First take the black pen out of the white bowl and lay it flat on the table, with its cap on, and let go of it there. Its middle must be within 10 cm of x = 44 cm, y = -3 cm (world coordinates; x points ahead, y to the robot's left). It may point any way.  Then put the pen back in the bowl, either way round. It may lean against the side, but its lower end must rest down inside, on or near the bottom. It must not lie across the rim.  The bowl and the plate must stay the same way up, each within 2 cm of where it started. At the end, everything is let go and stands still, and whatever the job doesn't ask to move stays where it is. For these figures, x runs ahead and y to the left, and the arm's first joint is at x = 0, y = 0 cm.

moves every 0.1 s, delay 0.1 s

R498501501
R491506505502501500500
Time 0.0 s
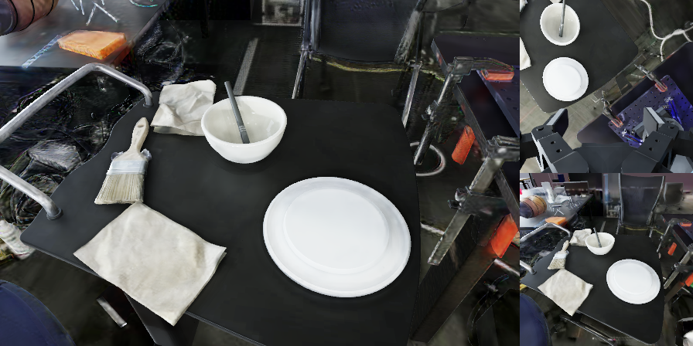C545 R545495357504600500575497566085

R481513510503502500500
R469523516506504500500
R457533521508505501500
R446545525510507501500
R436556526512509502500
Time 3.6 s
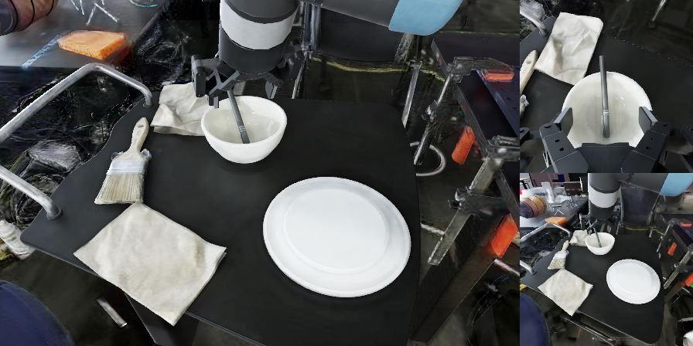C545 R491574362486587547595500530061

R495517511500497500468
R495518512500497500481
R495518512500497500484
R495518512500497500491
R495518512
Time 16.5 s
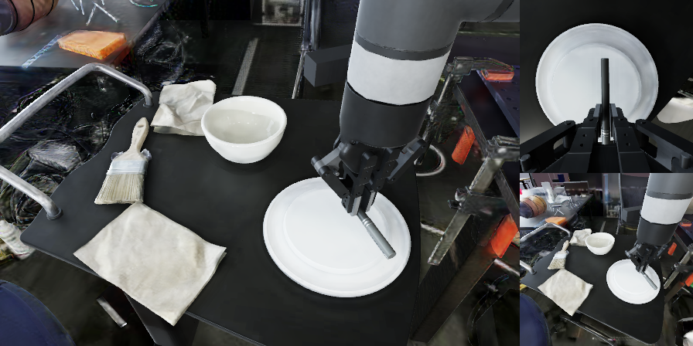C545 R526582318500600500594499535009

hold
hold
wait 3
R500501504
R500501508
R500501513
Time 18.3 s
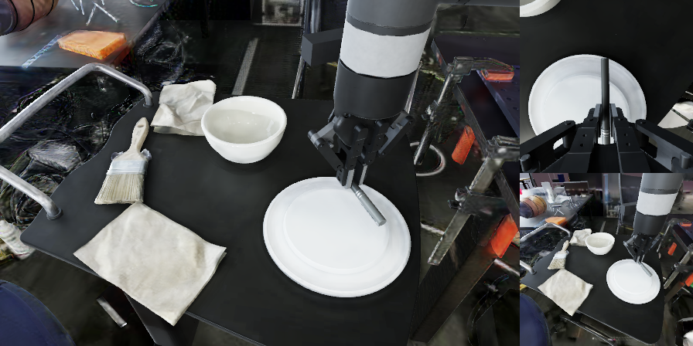C545 R527583331500600500594500535009

R500504525
R500505525
R500505525
R500505525
R501505525
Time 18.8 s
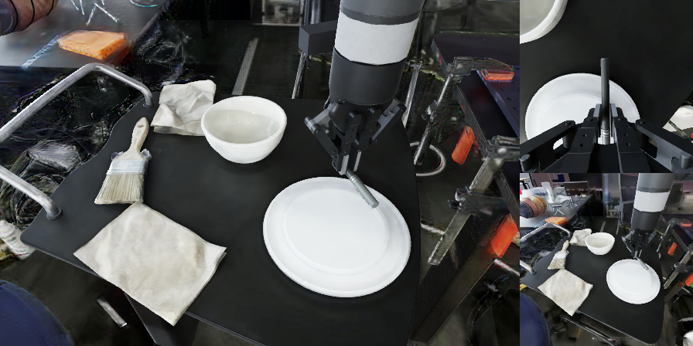C545 R526584338500600500594500535009

R501506525
R501506525
R501506525
R501506525
R500506525
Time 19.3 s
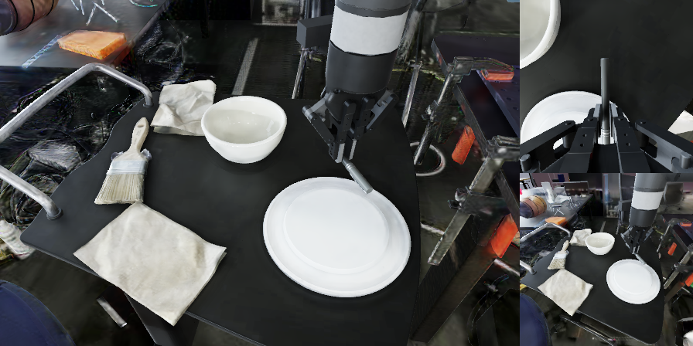C545 R526585346500600500594500535009

R500507525
R500507524
R500507524
R500507524
R500507525
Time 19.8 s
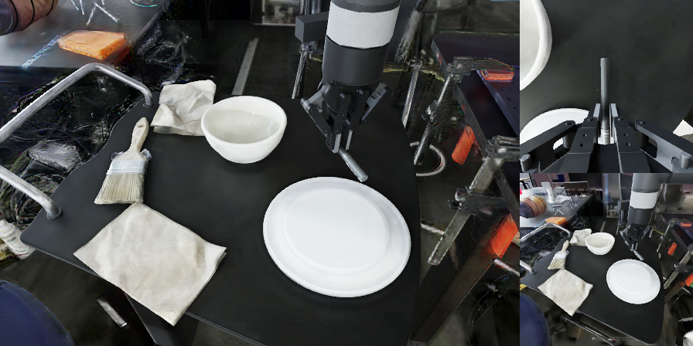C545 R527586352500600500594500535009

R500508525
R499508524
R499507520
R499507518
R499506516
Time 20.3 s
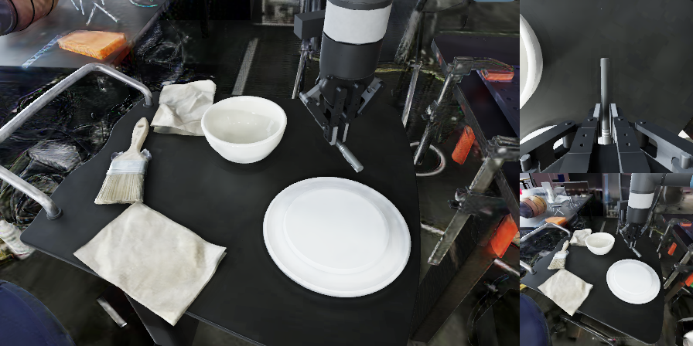C545 R527588359500600500594500535009

R499506516
R499505512
R499506512
R499506511
R499506511
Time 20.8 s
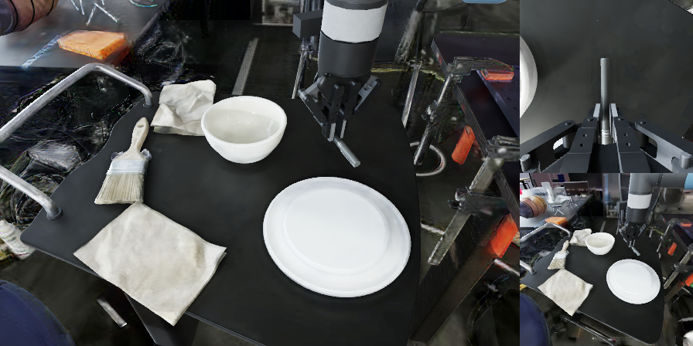C545 R527590362500600500594500535009

R499506511
R499505510
R499505509
R499506508
R499506508
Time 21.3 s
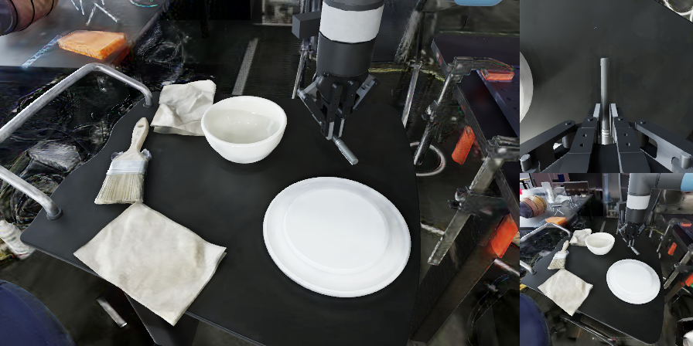C545 R527591365500600500594500535009

R499506507
R500505507
R500505506
R500505506
R499505506
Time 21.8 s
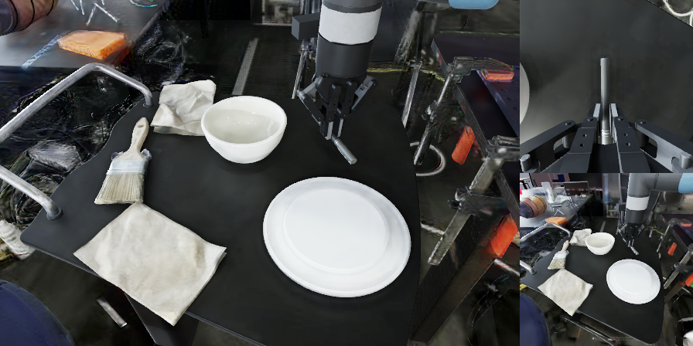C545 R527592366500600500594500535009

R499504505
R499504504
R499504504
R499505504
R499505504
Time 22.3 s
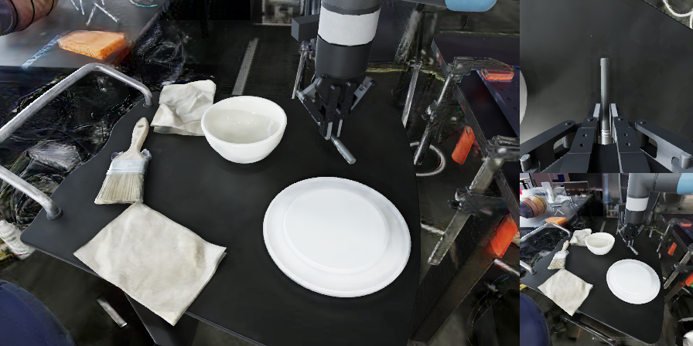C545 R527593367500600500594500535009

R499506503
R500506503
R500506503
R500505503
R500504503
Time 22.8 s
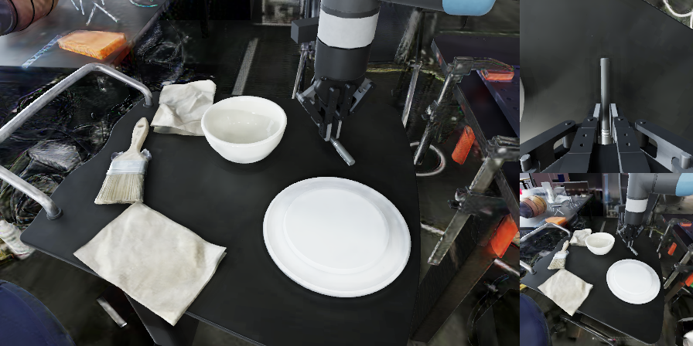C545 R527594368500600500594500535009

R500503503
R499502502
R499502502
hold
hold
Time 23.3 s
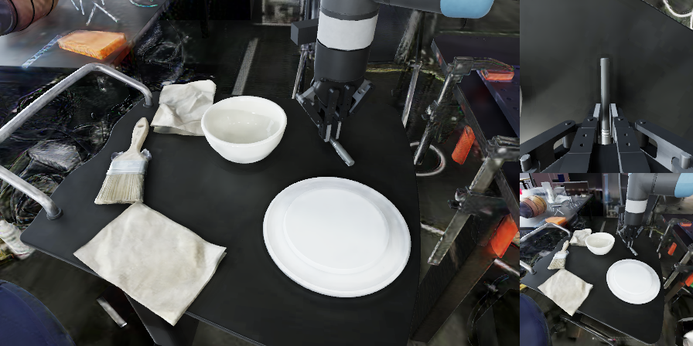C545 R527595368500600500594500535009

hold
R500499500500500500526
R500498499500500500526
R500498499500500500526
R500497499500500500526
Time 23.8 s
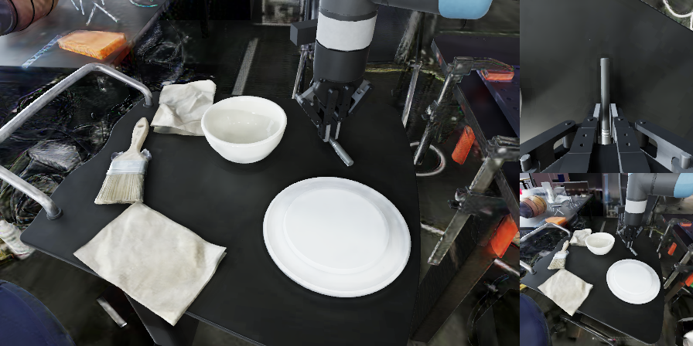C545 R527595368501600500594499535016

R500494500500500501520
R500491500500500501506
R500486500
R500482499
R501480499
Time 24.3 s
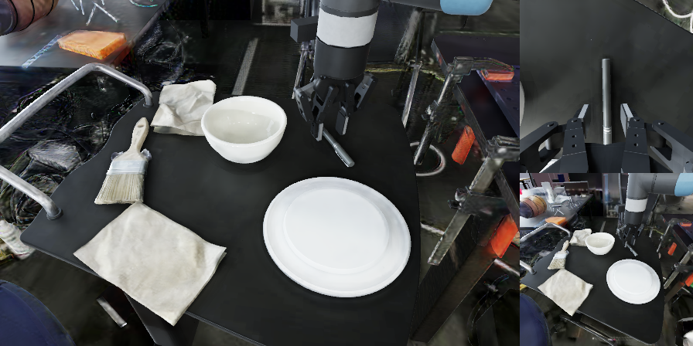C545 R526593369500600500594500535036

R501478499
R501479498
R501481498
R501486498
R501490498
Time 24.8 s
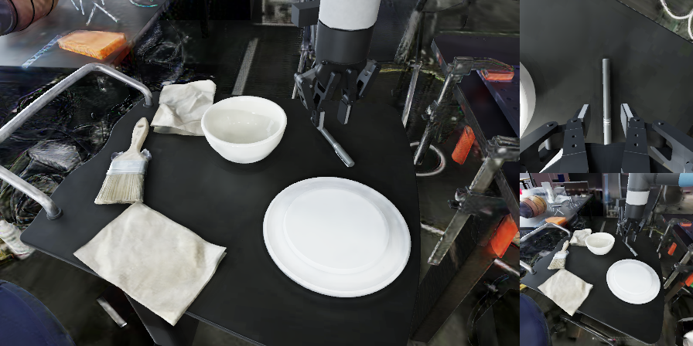C545 R526587369500600500594500535036

R501494498
R501496498
R501497498
R501498498
R500498499
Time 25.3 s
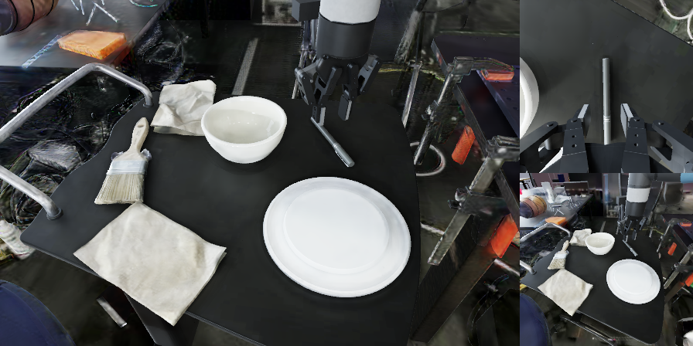C545 R527586369500600500594500535036

R500499499
hold
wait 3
R500504500
R500507500
R501513500
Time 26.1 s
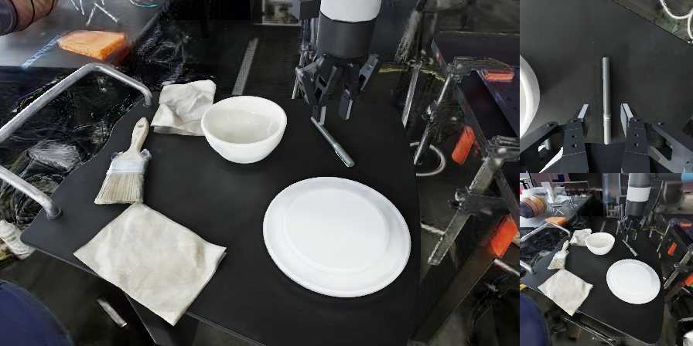C545 R526586368500600500594500534036

R501517501
R502521500
R502522501
R501522501
R501520501
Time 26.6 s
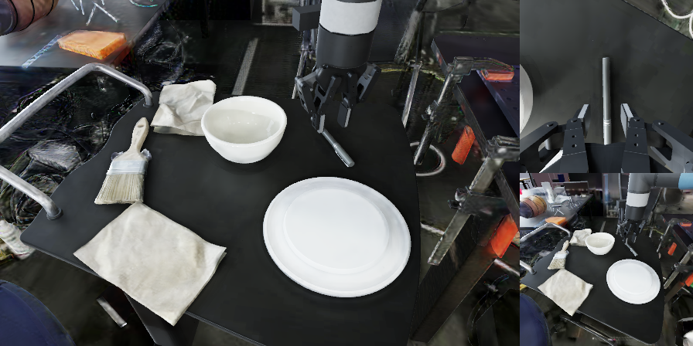C545 R527591368499600500594500535036

R501517501
R501514501
R500510501
R500507501
R500504502
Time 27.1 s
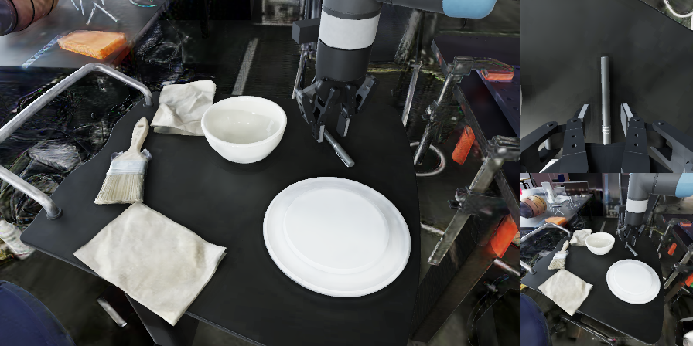C545 R527595368500600500594500535036

R500503502
R500502502
R500502502
R500501502500499500464
R500500501500499500464
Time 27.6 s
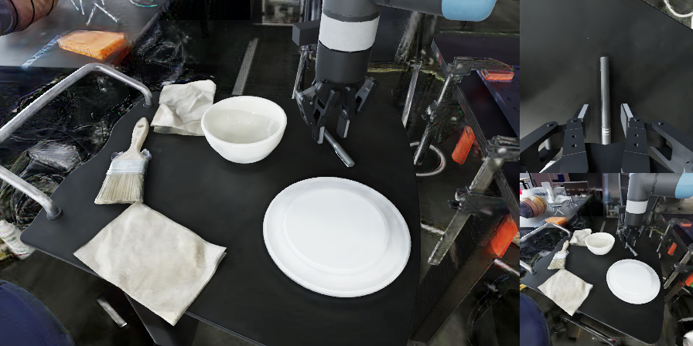C545 R527595368500600500594500535036

R500499501500499500464
hold
R499496500500500500474
R498493500500500500488
R496488500500500500491
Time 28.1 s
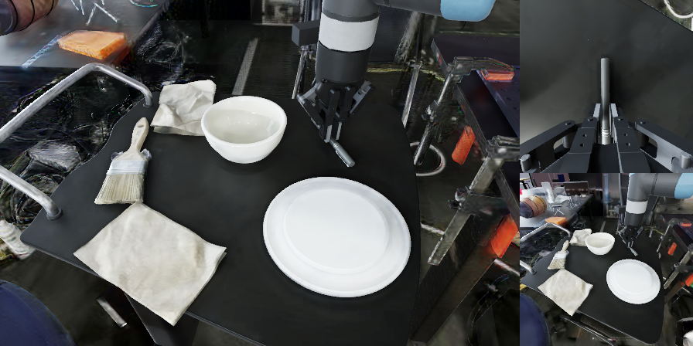C545 R527595369500600500594500535009

R494483500500500500491
R492480499500500500491
R491478499
R490477499
R489477499
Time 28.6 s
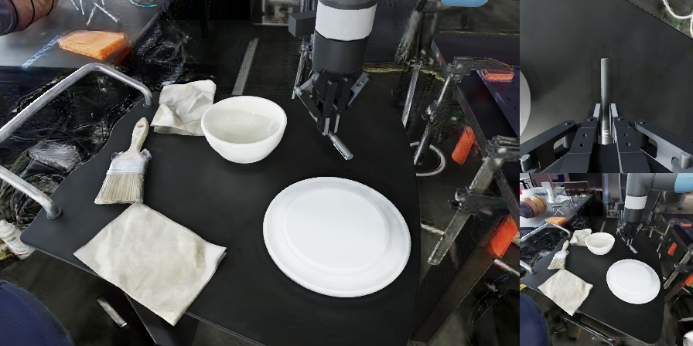C545 R525591369500600500594500535009

R489477499
R488477498
R488477498
R488477498
R488477498
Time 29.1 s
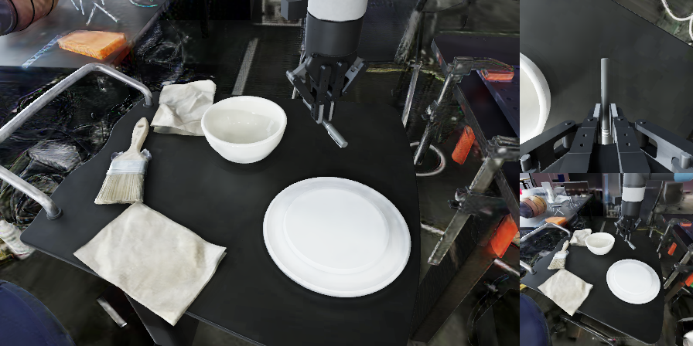C545 R522585369500600500594500535009

R487477498
R488479498
R489481498
R492485498
R495489498
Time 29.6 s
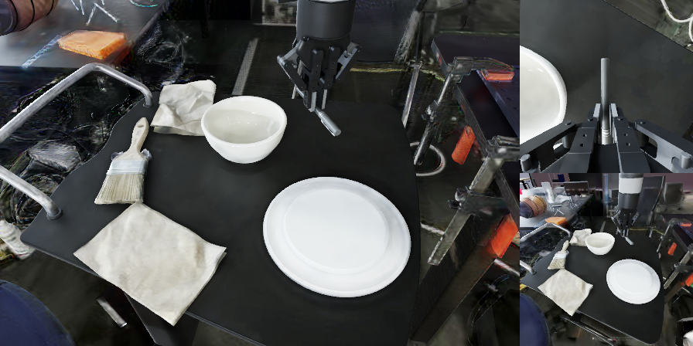C545 R519579369500600500594500535009

R497493498
R498495498
R498496498
R499497498
R499498499
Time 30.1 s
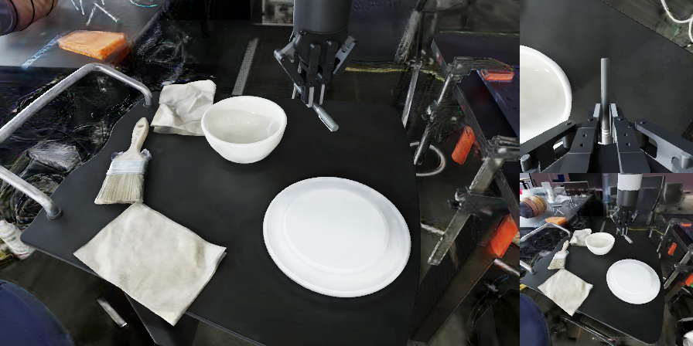C545 R518578369500600500594500535009

hold
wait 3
R497500500
R493500500
R487500500
R483500500
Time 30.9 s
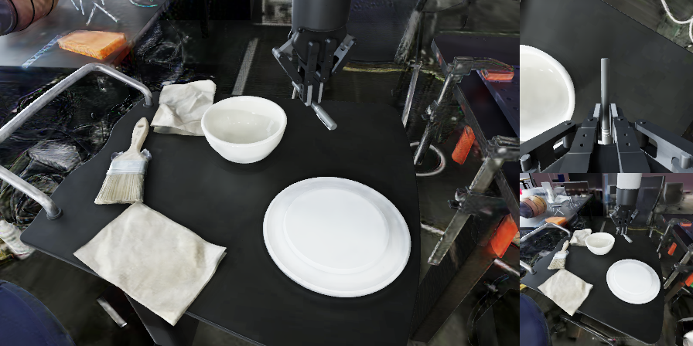C545 R517577369499600500594500535009

R480500499
R479500499
R478500499
R478500499
R478500499
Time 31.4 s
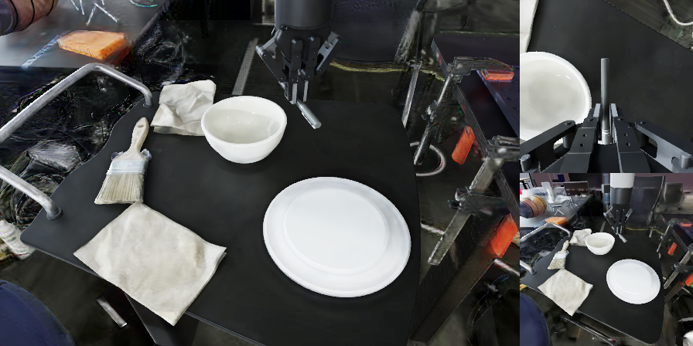C545 R510576369499600500594501535009

R478500499
R478500499
R477500499
R477501499
R477502499
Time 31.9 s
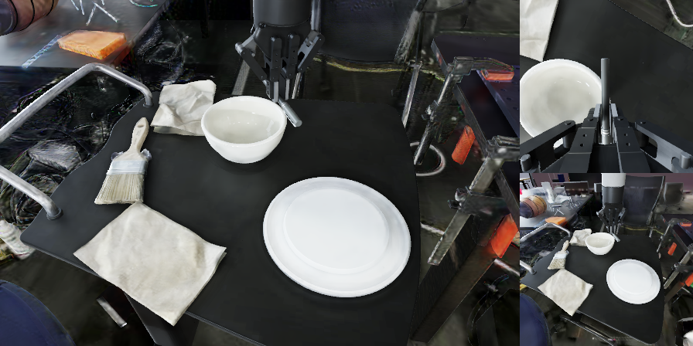C545 R503575369499600500594501535009

R477503499502500500491
R478504499503500500491
R483504499503500500491
R484505500510500503491
R485505500515500505491
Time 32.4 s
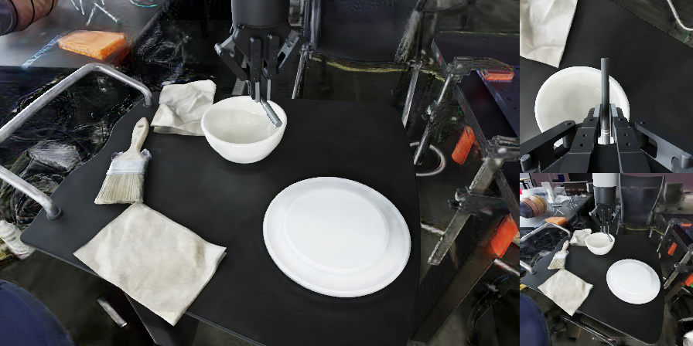C545 R497575368499600503594500535009

R488505501515500505491
R488506501518500506491
R489507501518501507491
R490507501518501507491
R491508501518500507491
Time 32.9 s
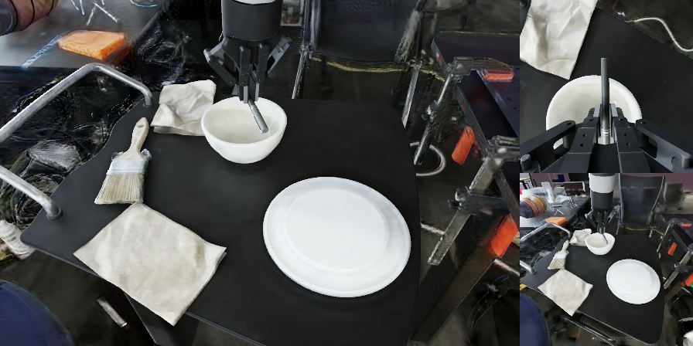C545 R492576369492598521594500535009

R493509500517500506491
R494510500517500506491
R495510500515500505491
R497508500511500503491
R499508500510500503491
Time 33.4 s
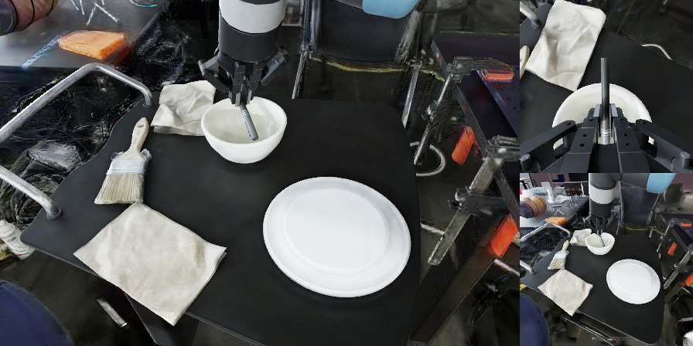C545 R489577369485592537594501535009

R500509500508500502491
R500509500508500502491
R500509500508500502491
R501509500507500502491
R501509500507500502491
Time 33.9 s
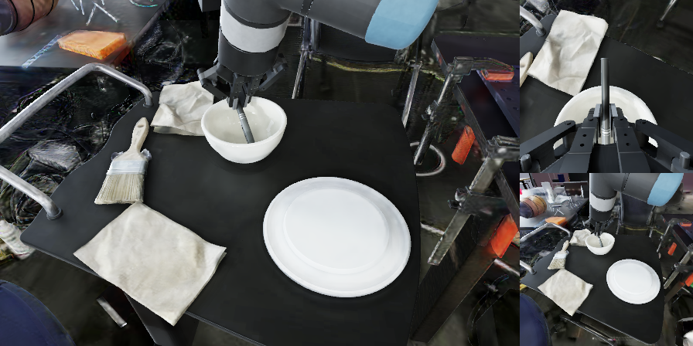C545 R488579369483588545594500535009

R501508500506500502491
R501508500506500501491
R502508500504500501491
R502508500503500500491
R502508500
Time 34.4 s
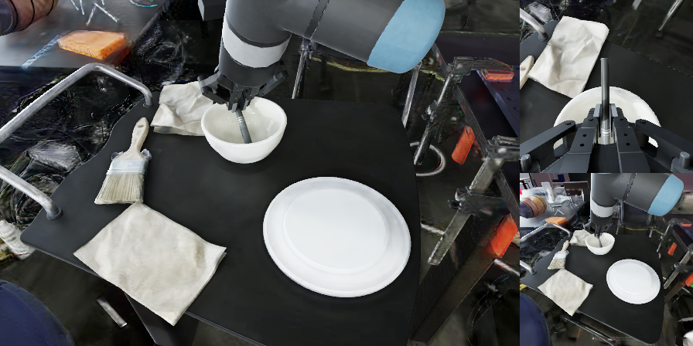C545 R488580369481585550593501535009

R502508500
R502508500
R501508500
R501507500
R501507500501500500491
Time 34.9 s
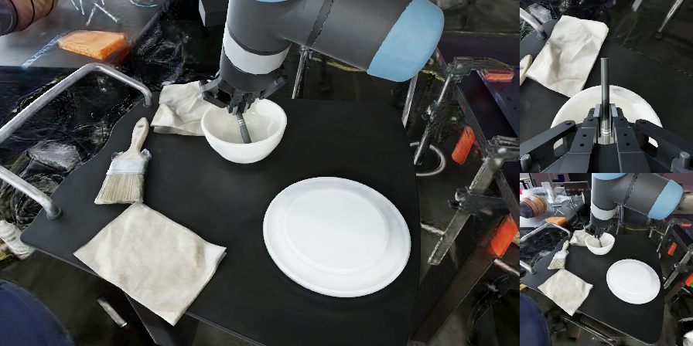C545 R488582369481584550593500535009

R501506500
R501505500
R501504500
R501504500
R501503500
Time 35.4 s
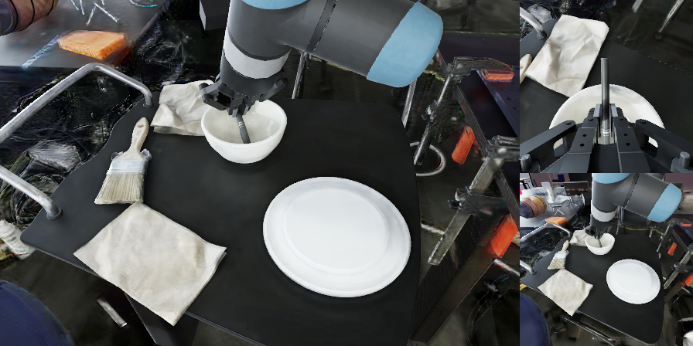C545 R488582369480584551593500536009

R501502500
hold
hold
hold
R500499500500500500519
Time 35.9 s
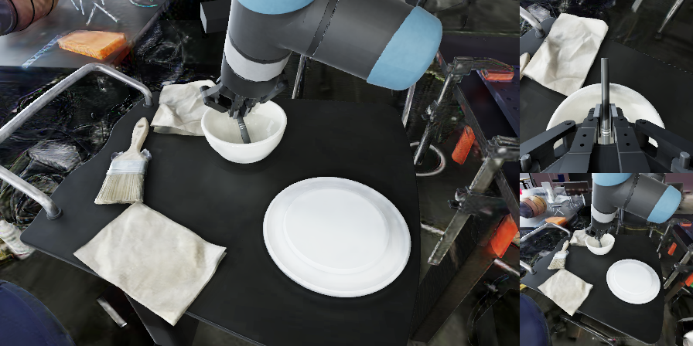C545 R488583369481584551593500535009

R500499500500500500519
R501498499500500500519
R501498499500500500519
R501495497500500500513
R502491496
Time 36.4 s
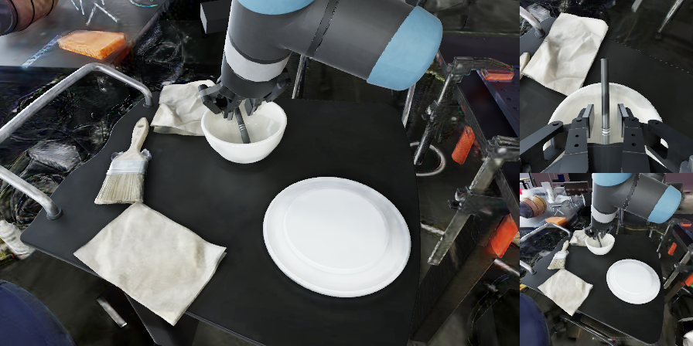C545 R488583369481584551593500535028

R502486494
R503483492
R504480491
R504479490
R504477491500500500511
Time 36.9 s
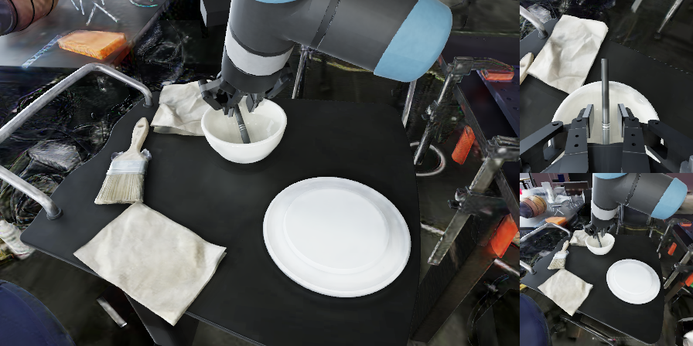C545 R489579367481584551593500535028

R504477491500500500511
R503476492500500500521
R503476493500500500521
R502475494500500500523
R502475495500500500520
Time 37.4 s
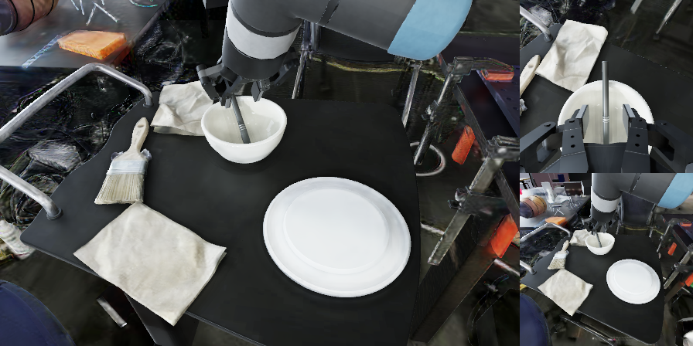C545 R490573365481584551593500535046

R502477496500500501513
R502479497500500501510
R501484498
R501489499
R501493500
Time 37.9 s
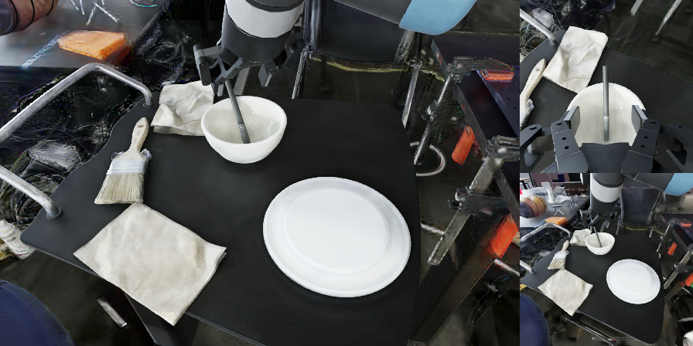C545 R490567364481584551594500535059

R501495500
R501497500
R501497500
R501498500
hold
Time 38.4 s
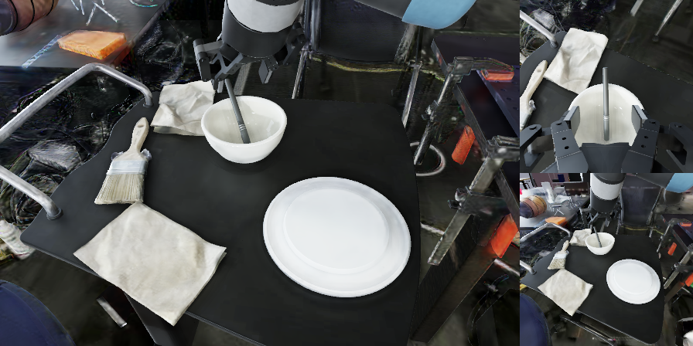C545 R491566364480584551594500535059

hold
hold
hold
hold
hold
